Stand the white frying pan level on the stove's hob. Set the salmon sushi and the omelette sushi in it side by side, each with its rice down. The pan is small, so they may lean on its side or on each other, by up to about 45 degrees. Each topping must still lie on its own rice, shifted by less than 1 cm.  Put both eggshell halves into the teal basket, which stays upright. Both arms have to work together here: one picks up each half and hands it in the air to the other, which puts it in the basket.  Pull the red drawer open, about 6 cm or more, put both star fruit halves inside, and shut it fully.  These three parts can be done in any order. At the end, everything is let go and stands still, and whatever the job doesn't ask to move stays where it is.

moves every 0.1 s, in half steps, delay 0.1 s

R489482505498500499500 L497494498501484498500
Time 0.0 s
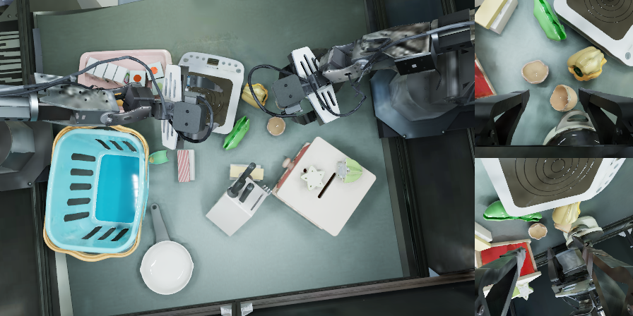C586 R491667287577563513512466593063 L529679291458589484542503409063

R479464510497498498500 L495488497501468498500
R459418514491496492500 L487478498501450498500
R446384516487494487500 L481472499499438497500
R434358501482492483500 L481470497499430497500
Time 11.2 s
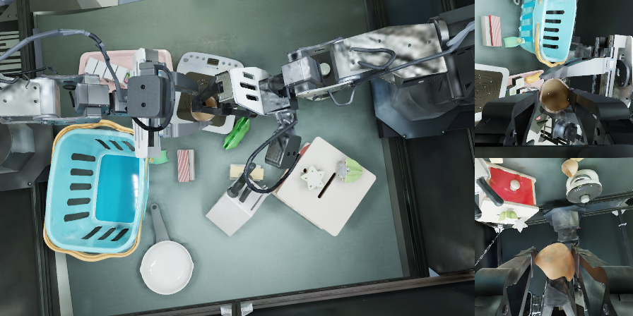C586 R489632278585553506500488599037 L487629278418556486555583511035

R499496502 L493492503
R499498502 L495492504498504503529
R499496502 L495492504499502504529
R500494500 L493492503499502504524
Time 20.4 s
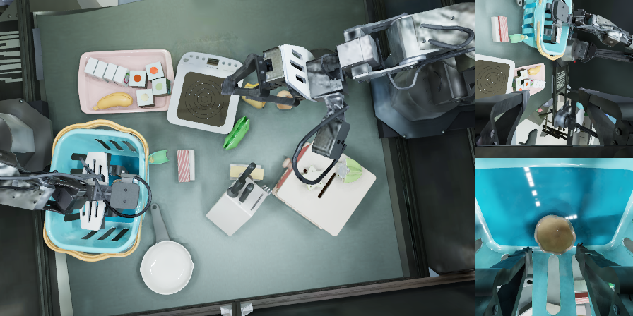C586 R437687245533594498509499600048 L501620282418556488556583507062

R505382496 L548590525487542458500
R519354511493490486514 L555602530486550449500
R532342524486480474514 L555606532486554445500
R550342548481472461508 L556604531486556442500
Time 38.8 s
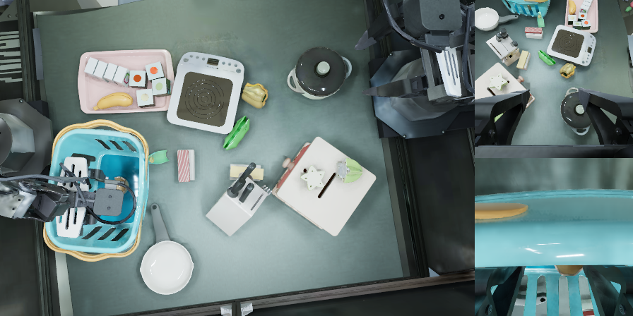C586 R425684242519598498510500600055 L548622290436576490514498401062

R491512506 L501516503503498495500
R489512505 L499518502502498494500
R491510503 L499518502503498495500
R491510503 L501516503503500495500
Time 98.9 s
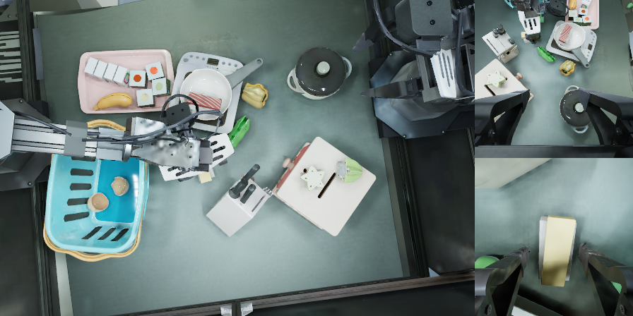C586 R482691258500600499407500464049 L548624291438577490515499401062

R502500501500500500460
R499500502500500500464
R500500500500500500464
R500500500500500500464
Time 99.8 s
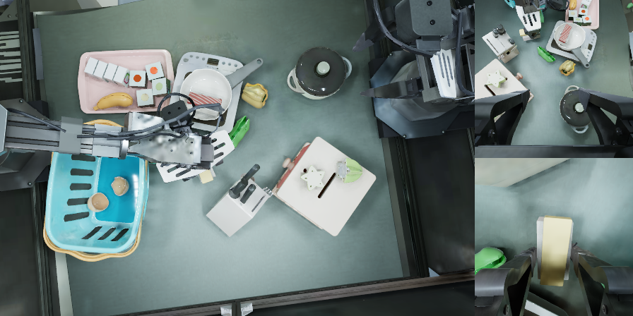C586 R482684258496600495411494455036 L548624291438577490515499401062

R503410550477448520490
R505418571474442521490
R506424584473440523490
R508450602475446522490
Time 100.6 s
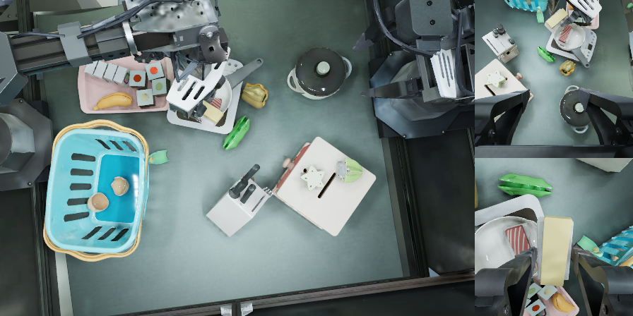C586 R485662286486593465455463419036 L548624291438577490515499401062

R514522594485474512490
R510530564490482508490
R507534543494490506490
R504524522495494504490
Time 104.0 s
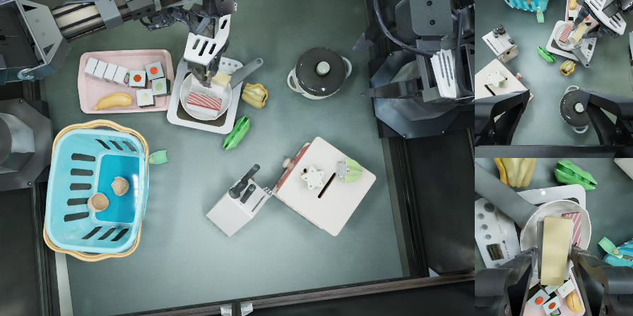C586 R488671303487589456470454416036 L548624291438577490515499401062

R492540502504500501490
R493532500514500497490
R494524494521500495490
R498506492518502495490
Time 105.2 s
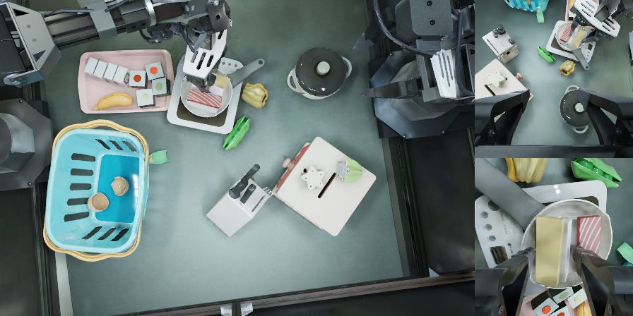C586 R487677303490593466470464411042 L548624291438577490515499401062

R496500495
R496500495
R496500495
R496502495
R498500496
R496500495
R498502496
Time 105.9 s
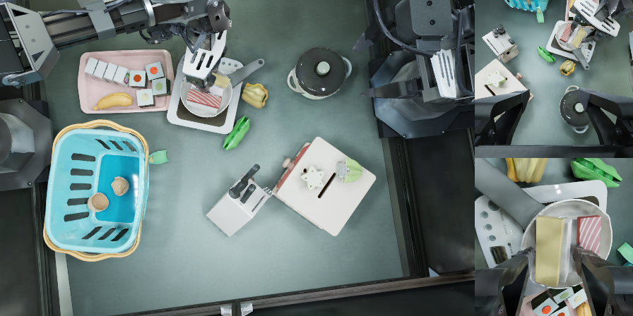C586 R487678303490594466470465411042 L548624291438577490515499401062

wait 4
R501500496
R499500497
hold
hold
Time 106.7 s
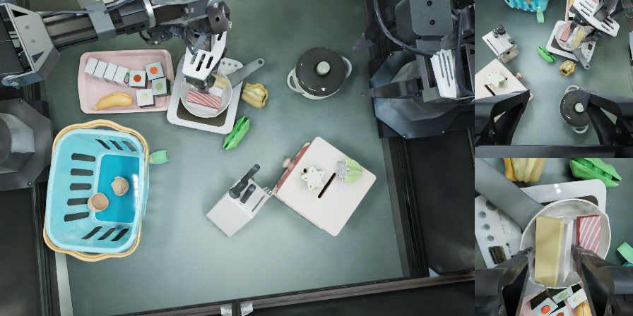C586 R487678303490594467470465411042 L548624291438577490515499401062

hold
R501478506 L493514496508484496485
R503458509 L485530487516468491485
R497428512503518488500 L476546482523448487491
R493404514507536476500 L471554478528436483500
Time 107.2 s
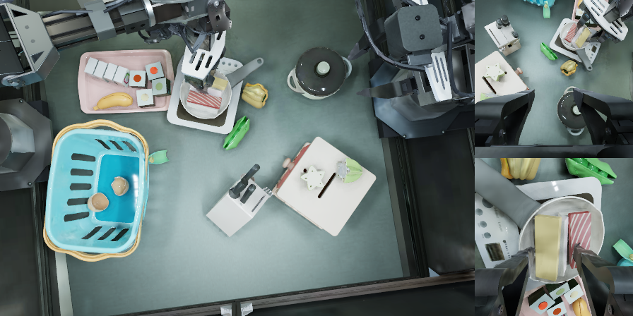C586 R486675302488593466468464412042 L547627289442580487529506405049

R477398506512554465500 L473556479528428483500
R458408494515564460500 L474550478524424485500
R448428487518568459500 L474542478517424490500
R446440480518570459500 L474538478514422490500
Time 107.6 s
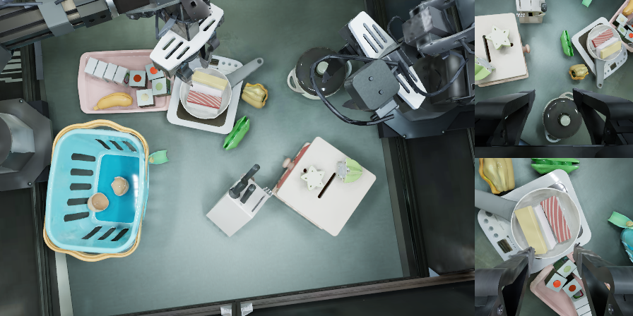C586 R481659301497597474434479428042 L542638286459589479571516431048

R445448478521570461500 L472536477508422496500
R446454480523570462500 L472536477506420499500
R448458480526570465500 L474536478499420502500
R450460481527570467500 L475534476496420502500
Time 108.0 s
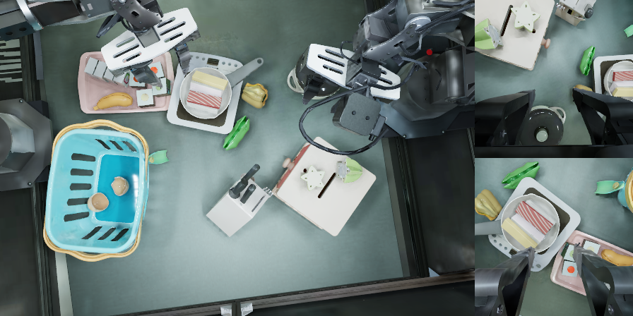C586 R470649296511598484407505464042 L537646282477592469596516478048

R451462479530570470500 L475534476491422506500
R452462482532570471500 L476538474489420509500
R453462480535570470500 L472536474483422515500
R452466482536570471500 L473540472479424517500
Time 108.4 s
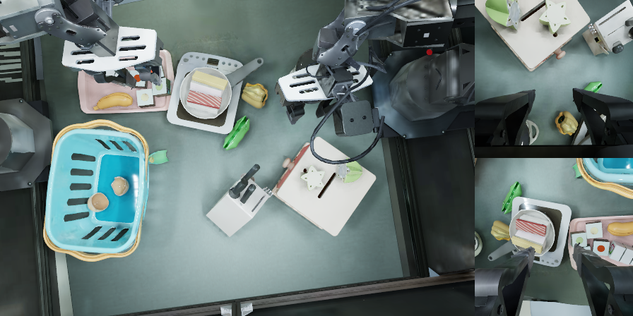C586 R460642291525597493404526511042 L533655278494590457593520530048

R452464482539570474500 L472544469474428521500
R453464480541568475500 L474546468472428524500
R451462479543568476500 L477550463472438524500
R448462480544566477500 L483552457473448523500
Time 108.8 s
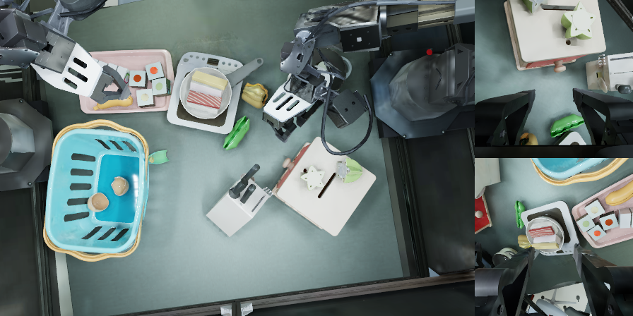C586 R450635287540592500425532558042 L528665273507583445565538566048

R448460477548566479500 L492540461483470515500
R446458476549564480500 L499528466491490506500
R446456476548560482500 L502510475
R448456477547554484500 L507500486
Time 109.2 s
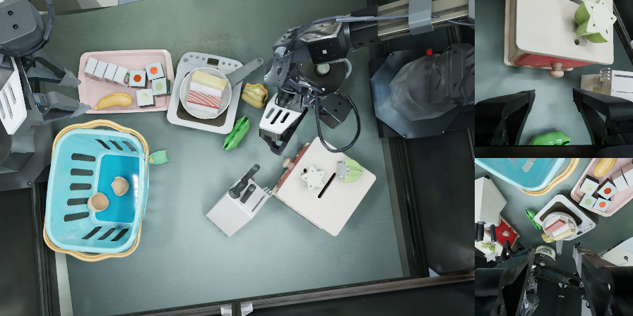C586 R438626282555584506461519590042 L525673267510579439550549571048

R461466483534538489500 L510496492
R475478488525526495500 L509494494
R492494497513514499500 L509494494
R504502501506508502500 L509494494
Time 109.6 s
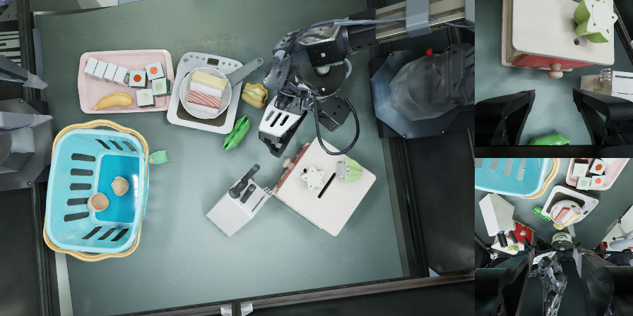C586 R430619278563577509483502599042 L525674267510578439550549571048

R511506505 L509492494
R513506506 L509492494
R513508506 L508492496
R513508506 L506492494
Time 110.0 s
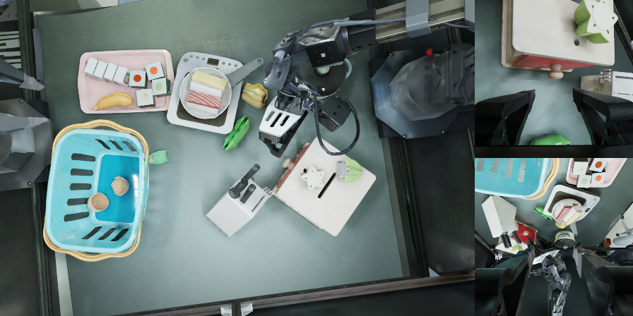C586 R429619278564576508486501599042 L525674267511578439550549571048

R513508506 L506492494
R513508506 L508492496
R513508509 L507492497
R513508509 L507492497
R512508508 L508492496
R513506506 L506492494
R513508506 L505490496
R513508506 L505492496
R513506509 L505492496
R514506507 L506492494
R513508506 L505492496
R513508506 L507492497
R514508507 L505492496
R513506509 L505492496
R514506507 L506492494
R514508507 L505492496
R513508506 L505492496
R513506509 L505490496
R513506509 L505492496
R514506507 L507506486502498497500
R514506507 L508520474503498495500
R513508506 L511528466503498495500
R514508507 L511532466
R514506507 L512528472
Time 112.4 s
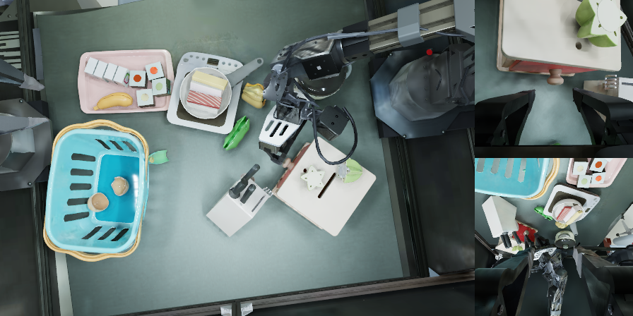C586 R429619278564576508486501599042 L526678263513579440550547573048

R512508508 L511524473
R512508508 L510514482
R513508509 L507502490
R513506506 L506496494
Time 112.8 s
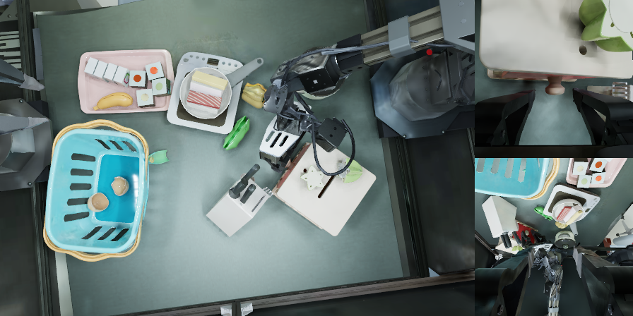C586 R429619278564576508486501599042 L527683259513579441551546573048

R514508507 L507496497
R514506507 L507496497500500500460
R513506509 L507496497500500500460
R514506507 L507496497498500499467
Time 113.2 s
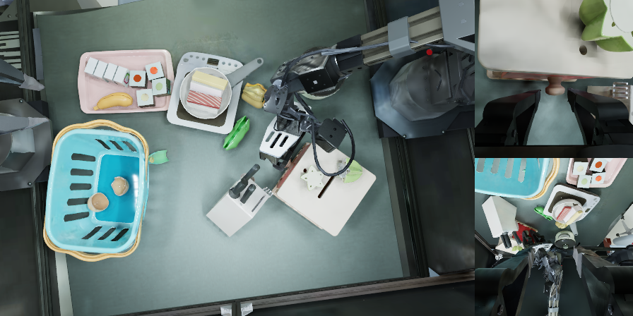C586 R429619278564576508486501599042 L527683259513579440551546572028

R513508506 L508494498500498500478
R513506506 L507496500500498500478
R513506509 L507496500500498500478
R514508507 L488496514
R514508507 L470496526
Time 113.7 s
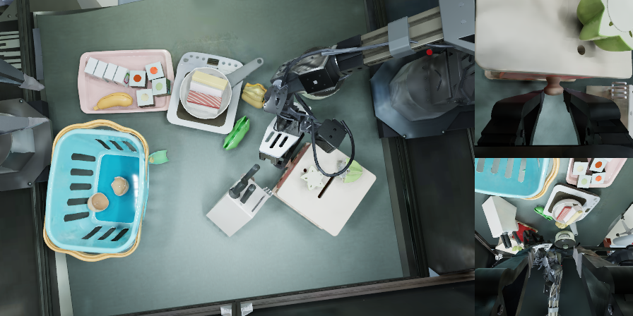C586 R429619278564576508486501599042 L527683259513579440551546572023

R514506507 L444496544
R514506507 L426496556
R514506507 L425494558
R513506506 L424494560
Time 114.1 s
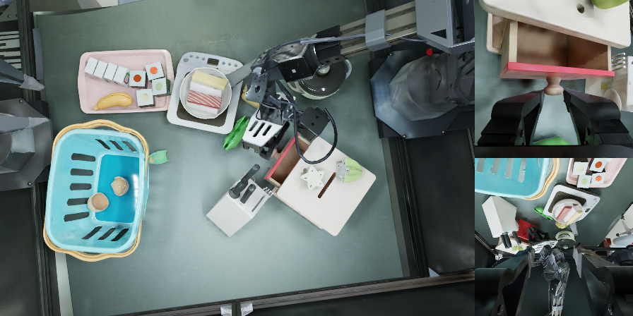C586 R429619278564576508486501599042 L518683265514579440551546572023

R514508507 L439494548
R513506509 L454494536
R514506507 L473492523
R513506506 L487492513
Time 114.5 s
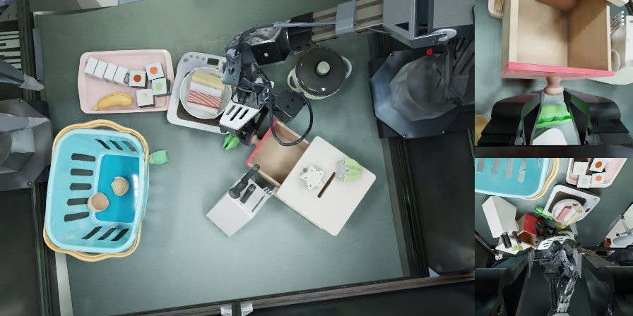C586 R429619278564576508486501599042 L508683272514578440551546572023

R514506507 L494492508502500501514
R514508507 L496492507501500503512
R514506507 L496492507501500503509
R513508506 L497488505
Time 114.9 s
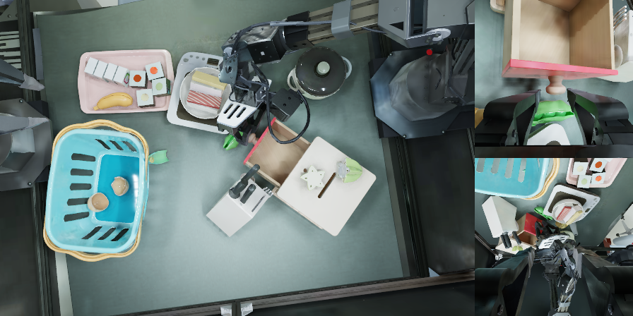C586 R429619278564576508486501599042 L507684273515579440551546573033

R513506509 L497488505
R513506509 L495486504
R514506507 L494486506
R514506507 L495488504
R513508506 L495488504
R514506507 L495486504
R513508506 L495486504
R514508507 L494486506
R513508509 L495488504
R513506509 L495486504
R514506507 L495486504
R514506507 L493486503
R514506507 L495488504
R513506509 L495486504
R513506509 L495486504
R514508507 L495486504
R514506507 L495488504
R514506507 L495486504
R514506507 L495486504
R514506507 L495488504
R514506507 L495486504
R513506509 L495486504
R513508509 L495486504
R510504507 L495486504
R511502505 L495486504
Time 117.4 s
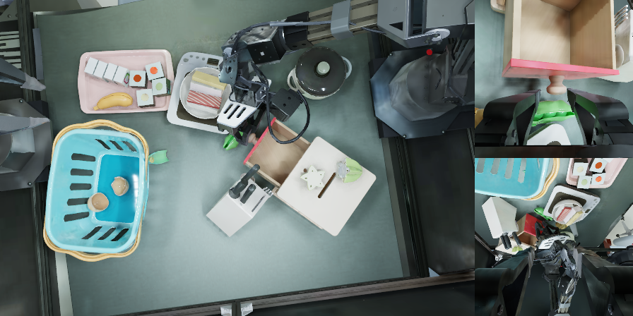C586 R430620278564577508486501599042 L507684273515579440551546573033

R510504507 L495486504
R510502507 L495486504
R510502507 L493470517
R510502507 L489452531
R510504507 L489430541502502504500
R510504507 L489414545506500506500
R511502505 L513400513517492511529
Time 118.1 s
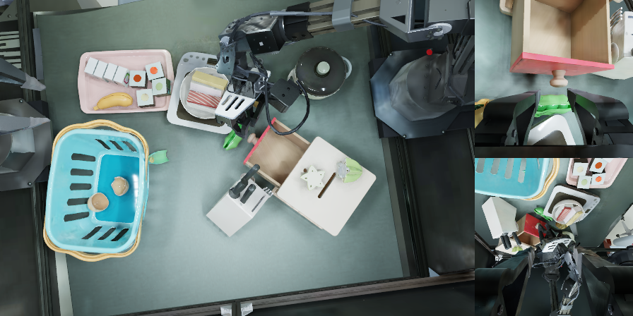C586 R430620278563577508486501599042 L507679277516579441551545574033

R510502507 L537394484525486512529
R508500506 L566390441540474515517
R507500504 L589396411550464515500
R507500504 L600408398555460515500
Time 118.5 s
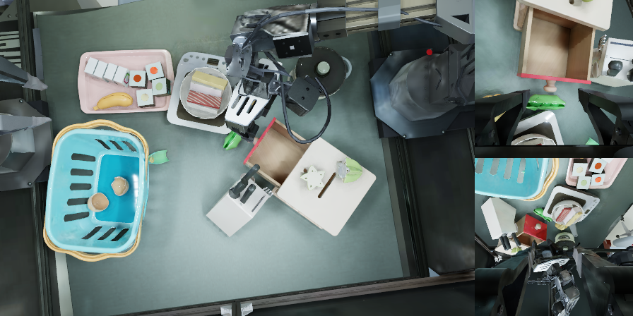C586 R430620278563577508486501599042 L513663274516589458542532585062

R507500504 L599418403553462514500
R507500504 L587436421544470513500
R507500504 L570446436534476513500
R507500504 L545472458521484512500
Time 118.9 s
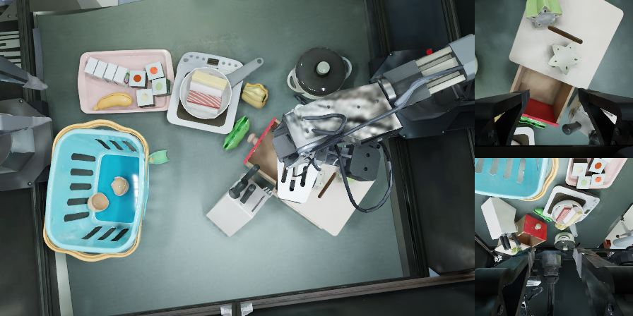C586 R430620278563577508486501599042 L529653256517598491520505598062

R508500503 L530496474510490509500
R508500503 L516512491504498508500
R506500502 L511520498
R507498504 L509512501
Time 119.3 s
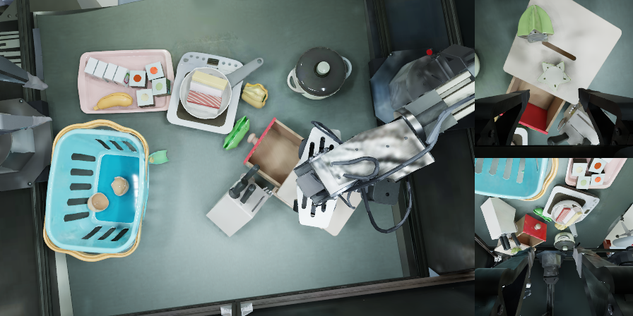C586 R430620278563577508486500599042 L534654251514599499515499599062

R506500502 L506500502
R506498502 L503492502
R506498502 L503492502
R506500502 L503490502
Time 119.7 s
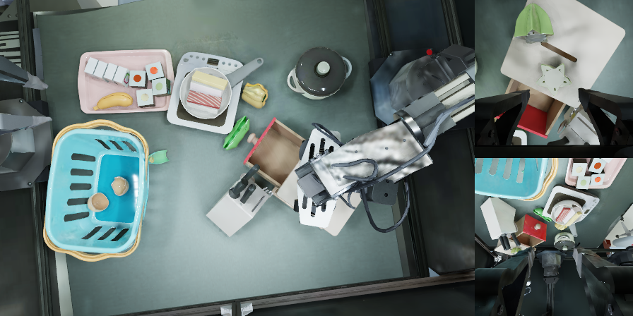C586 R430620278563577508486500599042 L534656251513599500515499599062

R505498503 L503490502
R506500502 L506490502
R508498503 L506490502
R506498502 L506490502
R506500502 L503492502
R505498503 L503492502
R508498503 L503490502
R506500502 L506490502
R506498502 L503490502
R506500502 L505490503
R506500502 L504490501
R506500502 L503490502
R508498503 L503490502
R507500504 L506490502
R506496502 L506490502
R504498501 L503490502
R504498501 L503490502
R504498501 L503490502
R503498502 L503490502
R503496502 L506490502
R504498501 L509504501
R504496501 L511518502
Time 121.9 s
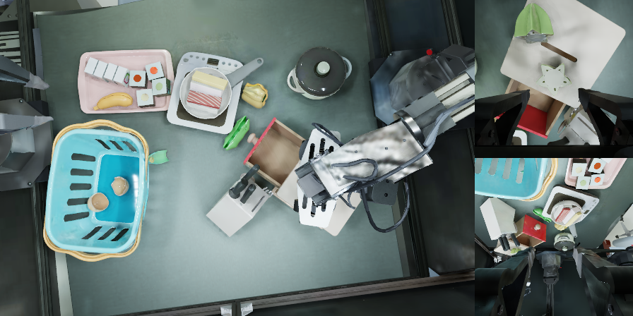C586 R430620278563577509486500599042 L534656251513599500515498599062

R504496501 L512524501
R503496502 L512524501
R502496501 L510522499
R503496499 L510520499
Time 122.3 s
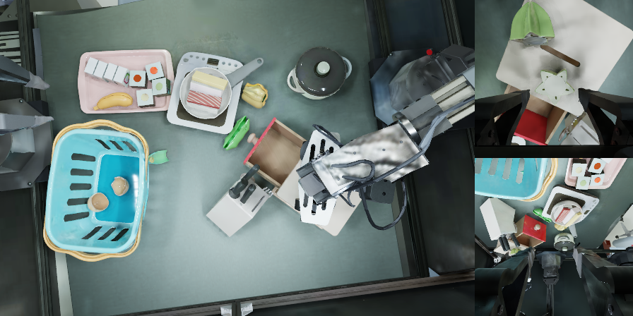C586 R430621278562578509486500599042 L535661251512599499515499599062

R503496499 L509512501
R504496501 L506504502
R503496502 L506500502
R503496502 L504496501
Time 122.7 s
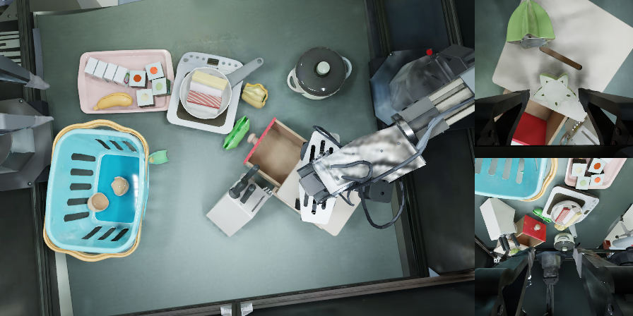C586 R430621278562578509486500599042 L536663251512599499515499599062

R503496499 L504496501500500500460
R503496499 L504496501500500500460
R502496501 L504496501500500500460
R503496502 L504496501500500500460
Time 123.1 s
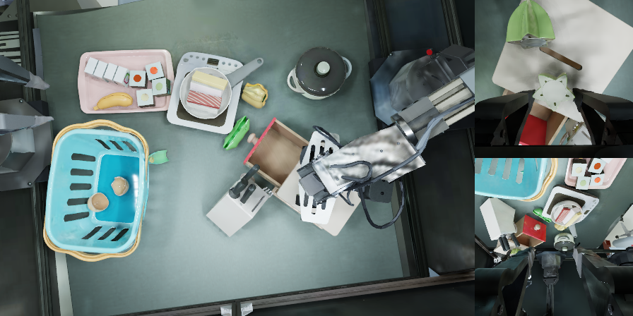C586 R430621278562578509486500599042 L536664251512599499515499599048

R504496501 L504496501500500500460
R503496499 L504496501500500500460
R502496501 L504480501
R502496501 L502464501
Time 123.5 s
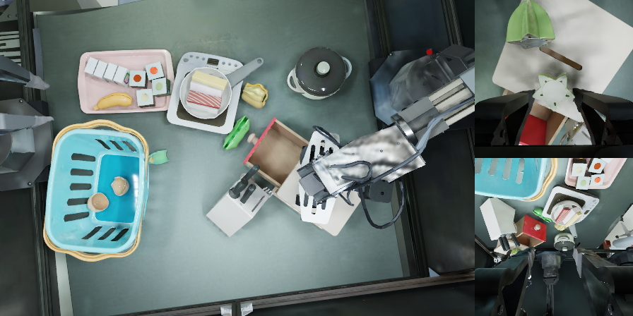C586 R430621278563578509486500599042 L536664251512599500515499599048

R502496501 L479450513498512511490
R504496501 L457444524494524523490
R502496501 L429452544489538538490
R503496499 L412460559488550547490
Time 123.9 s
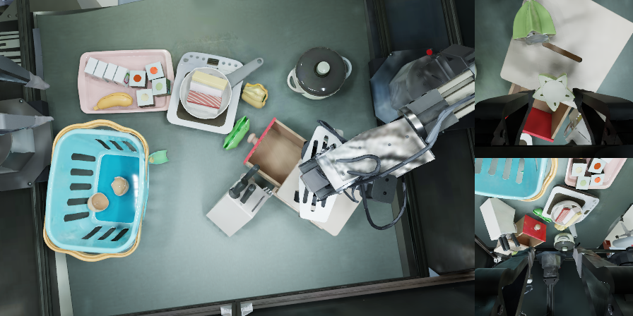C586 R430621278563578509486500599042 L533658253507600498523500597048

R503496502 L423478557489544541490
R504496501 L440492546493532532490
R503496499 L467508528497518519490
R502496501 L484516516498510511490
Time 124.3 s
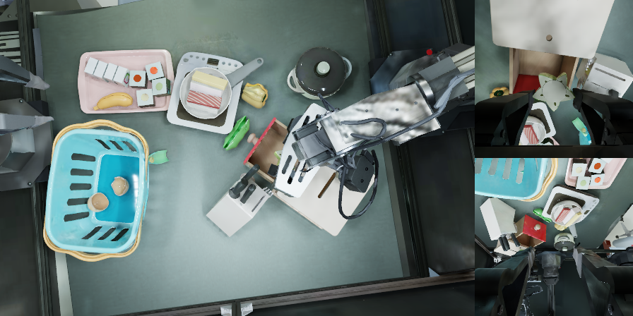C586 R430621278563578509486500599042 L521656261484599494543512589048

R503496502 L497512508
R504496501 L498502506
R502496501 L497496508
R502496501 L497494508
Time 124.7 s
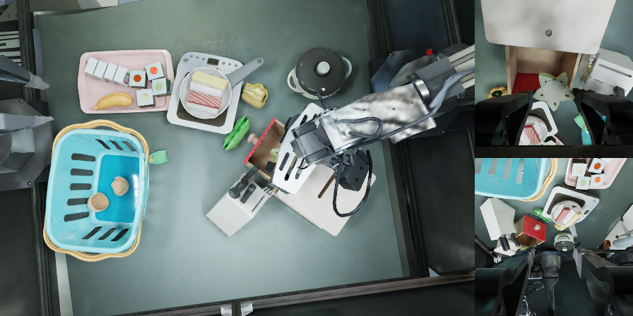C586 R430621278563578509486500599042 L520659262482598494545514588048

R502496501 L497496508
R504496501 L498496506
R504498501 L498494506
L498496506
R502496501 L498494506
R502496501 L500496507
R502496501 L498496506
R504496501 L497494508
R502496501 L499496509
R502496501 L498494506
R502496501 L498494506
R503496499 L498496506
R504496501 L497494508
R503496499 L498494506
R503496499 L498494506
R502496501 L498494506
R502496501 L498494506
R502496501 L497494508
R503496499 L498494506
R503496499 L498494506
R503496499 L497494508
R502496501 L498512506
R502496501 L501528506500506500490
R503496499 L503552507501510498490
R504496501 L502562504501512498490
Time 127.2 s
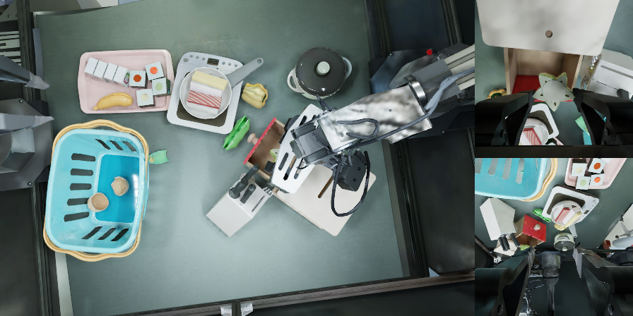C586 R430620279563578509486500599042 L520662262482598494546514587048

R503496499 L502564504501508498490
R502496501 L504560501501506498490
R503496499 L506550499
R504496501 L505544496
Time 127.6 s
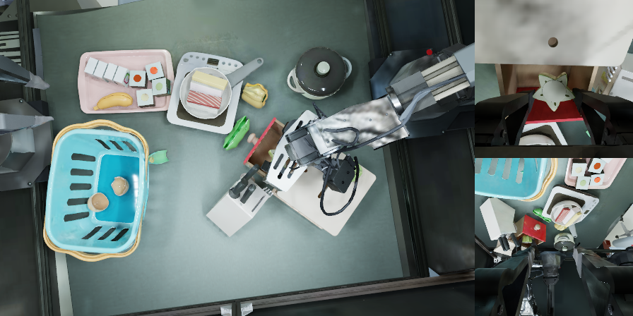C586 R430620279563578509486500599042 L520673263483598495551513585048

R503496499 L507536497
R502496501 L506530499
R503496499 L504518498
R503496499 L503508499
